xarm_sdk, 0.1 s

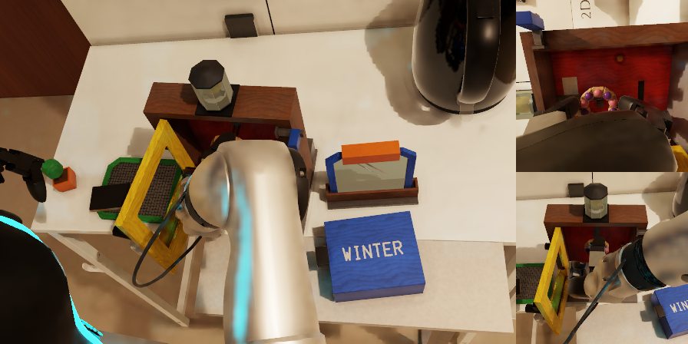R 348 30 119, 99 -12 -2, -2 6 -100, 51, tips -32 51 128, -30 110 124, -56 44 54. L 212 268 170, -15 -31 -94, 92 -40 -1, 28, tips 7 67 131, 3 101 134, 43 41 59. Camera 22 -196 708, 44 27 -86, 21 -96 -20
right.set_servo_cartesian([347.9, 30.0, 119.2, -91.3, 3.1, -97.2])
right.set_gripper_position(458)
right.move_thumb(-31.5, 50.5, 128.2)
right.move_index(-29.8, 110.1, 123.6)
right.move_middle(-56.1, 44.4, 54.1)
left.set_servo_cartesian([212.1, 268.4, 170.0, -179.2, 20.2, 66.5])
left.set_gripper_position(239)
left.move_thumb(7.1, 66.6, 131.2)
left.move_index(3.3, 101.4, 133.7)
left.move_middle(43.0, 41.0, 58.7)

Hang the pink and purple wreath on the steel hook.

right.set_servo_cartesian([356.9, 30.5, 119.2, -91.2, 3.0, -96.8])
right.set_gripper_position(45)
right.move_index(-29.9, 110.3, 123.6)
right.move_middle(-56.0, 44.4, 53.8)
left.set_servo_cartesian([212.0, 268.2, 169.9, -179.2, 20.2, 66.5])
left.set_gripper_position(231)
left.move_thumb(7.1, 66.3, 131.3)
left.move_index(3.2, 100.9, 133.5)
